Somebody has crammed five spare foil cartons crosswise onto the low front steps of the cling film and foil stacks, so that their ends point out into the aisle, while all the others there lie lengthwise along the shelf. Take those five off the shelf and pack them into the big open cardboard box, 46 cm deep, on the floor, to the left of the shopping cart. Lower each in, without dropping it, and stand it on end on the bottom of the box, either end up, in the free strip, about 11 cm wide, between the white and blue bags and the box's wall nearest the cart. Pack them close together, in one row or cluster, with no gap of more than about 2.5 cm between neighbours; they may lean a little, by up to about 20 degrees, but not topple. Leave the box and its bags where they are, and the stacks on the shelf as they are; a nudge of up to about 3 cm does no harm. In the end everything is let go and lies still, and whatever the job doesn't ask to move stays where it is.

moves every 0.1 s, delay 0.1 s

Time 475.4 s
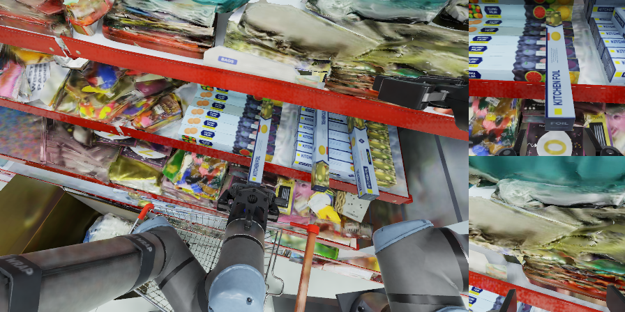C559 R569559319489553584599503511087 L519640306516562577598499481058

L505496500
L502498501
hold
hold
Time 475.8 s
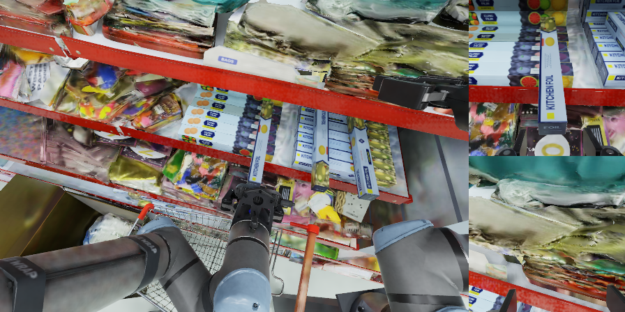C559 R569559319489553584599503511087 L521637305516560578598500480058

hold
hold
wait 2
L501506505501499500510
L502510511501499499510
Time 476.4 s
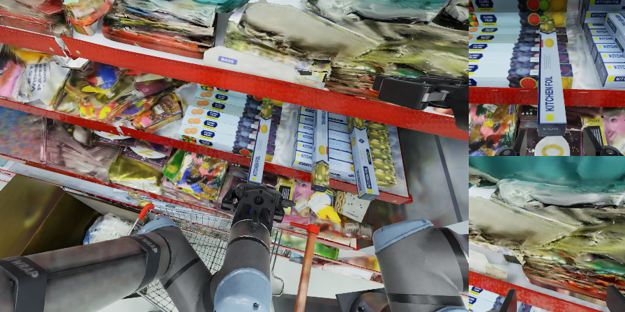C559 R569559319489553584599503511087 L522637306516560578598500479058

L505521524503499499510
L507531536504499499510
L508536543504499499500
L509538546503500499500
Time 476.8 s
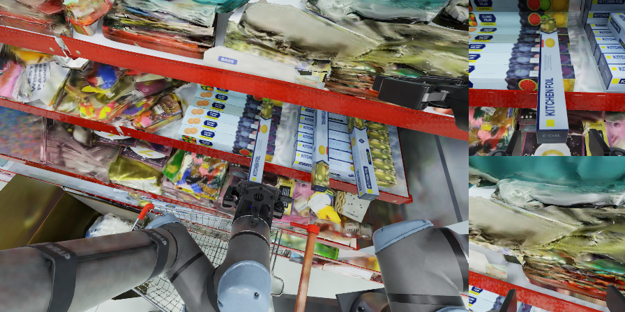C559 R569559319489553584599503511087 L523641310516558580598500480068

L507533541
L506527535
L504518524
L503511515
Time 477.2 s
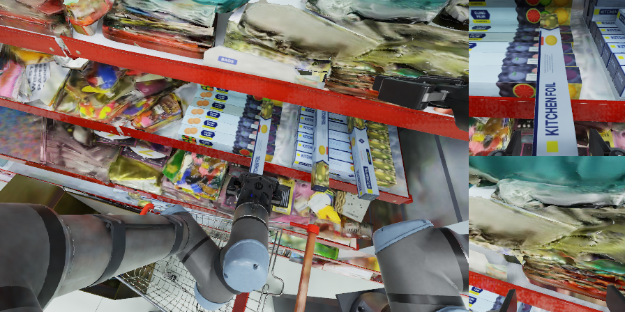C559 R569559319489553584599503511087 L525650320516556581598500480068

L502506508
L501503504
L500502502
hold
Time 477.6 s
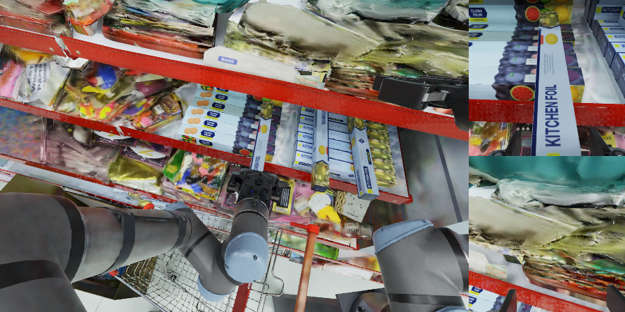C559 R569559319489553584599503511087 L525651323517556581598500480068

hold
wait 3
L500499499500500500460
L500499499500500500460
L500499499500500500460
